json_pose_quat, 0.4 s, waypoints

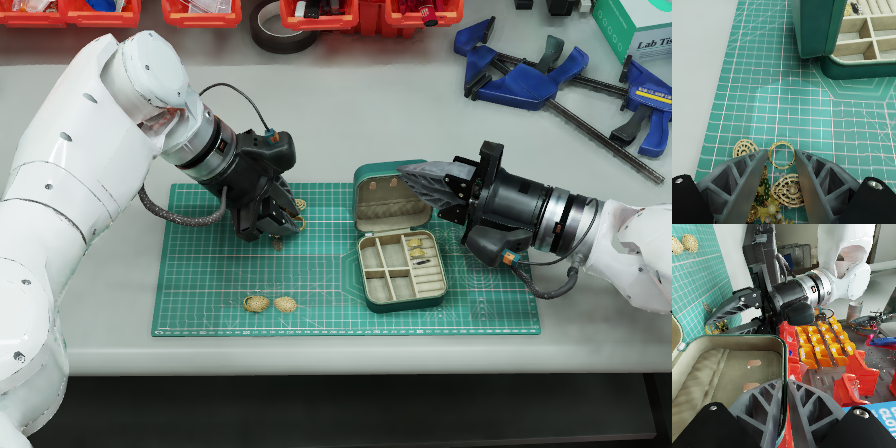R 581 -109 122, 45 89 -4, 14 -2 99, 4. L 594 29 15, 0 -53 -85, -100 0 0, 21. Camera 2 0 850, 57 -3 -82, -4 -100 0
{"right": {"position": [0.581, -0.109, 0.122], "rotation": [0.111, 0.215, 0.689, 0.683], "gripper": 0.004}, "left": {"position": [0.594, 0.029, 0.015], "rotation": [0.194, 0.680, -0.680, 0.195], "gripper": 0.021}}

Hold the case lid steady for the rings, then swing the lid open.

{"right": {"position": [0.587, -0.109, 0.121], "rotation": [0.088, 0.238, 0.697, 0.671], "gripper": 0.000}, "left": {"position": [0.593, 0.030, 0.043], "gripper": 0.017}}
